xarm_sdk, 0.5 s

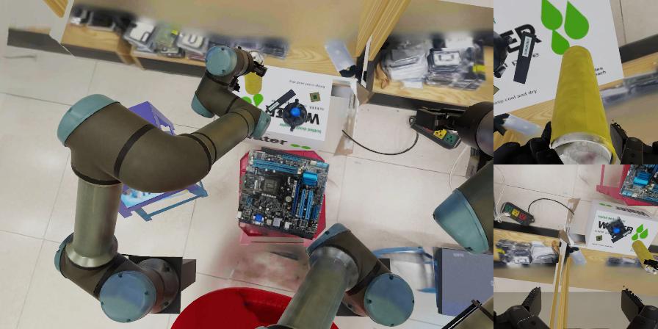R 377 -367 866, 49 0 -87, 1 100 0, 87. L 711 14 433, 43 -25 -87, 51 86 1, 64. Camera 142 -13 1524, 20 4 -98, 0 -100 -4
right.set_servo_cartesian([377.2, -366.6, 866.3, 179.9, 29.5, 179.6])
right.set_gripper_position(845)
left.set_servo_cartesian([710.6, 14.4, 432.8, 179.6, 29.8, 149.4])
left.set_gripper_position(624)

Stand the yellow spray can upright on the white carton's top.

left.set_servo_cartesian([709.5, 14.9, 419.0, 179.7, 29.7, 149.5])
left.set_gripper_position(233)
